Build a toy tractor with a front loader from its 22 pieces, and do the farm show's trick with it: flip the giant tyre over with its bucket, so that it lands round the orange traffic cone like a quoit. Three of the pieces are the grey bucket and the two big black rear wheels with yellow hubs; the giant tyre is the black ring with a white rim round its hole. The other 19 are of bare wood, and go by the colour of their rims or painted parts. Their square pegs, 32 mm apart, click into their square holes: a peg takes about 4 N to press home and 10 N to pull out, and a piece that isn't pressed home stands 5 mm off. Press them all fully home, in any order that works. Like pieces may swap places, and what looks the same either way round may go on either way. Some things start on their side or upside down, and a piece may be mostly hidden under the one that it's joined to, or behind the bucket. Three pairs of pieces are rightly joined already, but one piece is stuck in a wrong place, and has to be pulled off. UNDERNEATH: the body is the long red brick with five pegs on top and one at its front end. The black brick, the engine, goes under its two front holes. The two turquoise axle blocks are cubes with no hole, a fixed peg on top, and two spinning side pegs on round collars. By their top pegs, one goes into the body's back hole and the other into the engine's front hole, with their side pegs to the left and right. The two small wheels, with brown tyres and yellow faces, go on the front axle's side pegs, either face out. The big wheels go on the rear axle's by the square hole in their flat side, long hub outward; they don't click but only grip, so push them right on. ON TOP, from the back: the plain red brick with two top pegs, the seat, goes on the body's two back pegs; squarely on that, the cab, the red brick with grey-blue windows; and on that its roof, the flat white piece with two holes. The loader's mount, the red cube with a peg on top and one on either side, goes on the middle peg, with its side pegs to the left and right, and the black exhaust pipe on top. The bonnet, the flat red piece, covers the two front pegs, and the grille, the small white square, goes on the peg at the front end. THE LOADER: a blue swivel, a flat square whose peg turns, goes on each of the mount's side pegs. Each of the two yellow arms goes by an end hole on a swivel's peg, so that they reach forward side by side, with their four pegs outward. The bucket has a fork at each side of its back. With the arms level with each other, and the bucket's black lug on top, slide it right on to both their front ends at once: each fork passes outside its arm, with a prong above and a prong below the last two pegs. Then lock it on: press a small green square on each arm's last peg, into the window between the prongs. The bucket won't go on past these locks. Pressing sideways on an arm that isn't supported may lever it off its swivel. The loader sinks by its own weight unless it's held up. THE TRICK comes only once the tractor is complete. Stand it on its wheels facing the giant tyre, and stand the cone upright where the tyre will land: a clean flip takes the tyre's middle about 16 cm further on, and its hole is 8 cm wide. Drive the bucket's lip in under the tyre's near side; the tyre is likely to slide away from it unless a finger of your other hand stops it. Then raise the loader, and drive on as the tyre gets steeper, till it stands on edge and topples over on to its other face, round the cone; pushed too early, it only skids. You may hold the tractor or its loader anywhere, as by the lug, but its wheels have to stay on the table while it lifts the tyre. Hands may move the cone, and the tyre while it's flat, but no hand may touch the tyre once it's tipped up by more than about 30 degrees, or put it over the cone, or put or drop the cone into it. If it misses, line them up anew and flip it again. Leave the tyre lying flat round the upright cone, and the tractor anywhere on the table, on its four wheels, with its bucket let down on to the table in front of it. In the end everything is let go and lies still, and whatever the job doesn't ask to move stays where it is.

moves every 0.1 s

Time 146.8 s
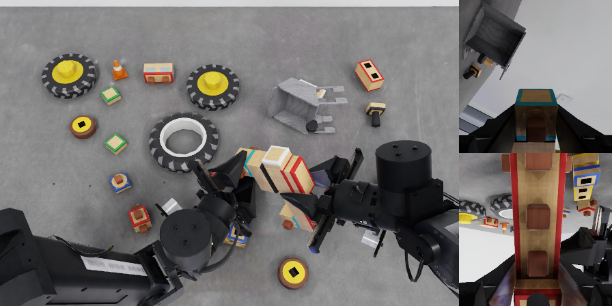C559 R525642321427552544449500414031 L512640331548505588457414528031

R498508494497498498490 L515482491504507494490
R499505495498499499490 L512484493504506494490
R499503496 L510486494503506495490
R499502497499499500490 L508488495503505496490
R499501497 L507490496503505496490
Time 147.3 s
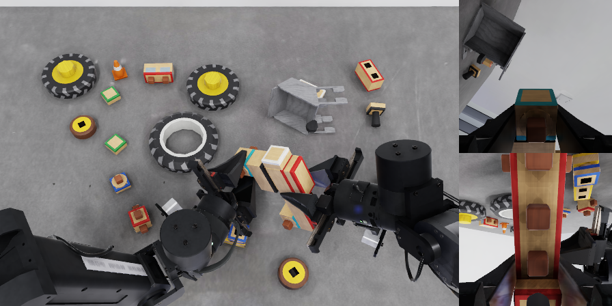C559 R525642321427552544449500414031 L512640331547505588457414528031

R500499498500499500490 L505491497502504497490
R500498499500499501490 L504493498502503497490
R500498499501499501490 L503496498502502498490
L503495497502503498490
L504496497501503499490
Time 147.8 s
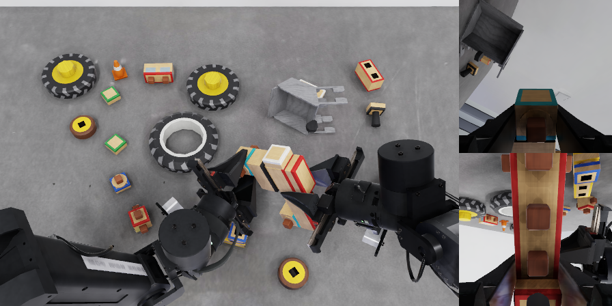C559 R525641321426551544449501414031 L512639331548504588456414527031

L504497497
L503497497
L503497497
L503497497
L503497497
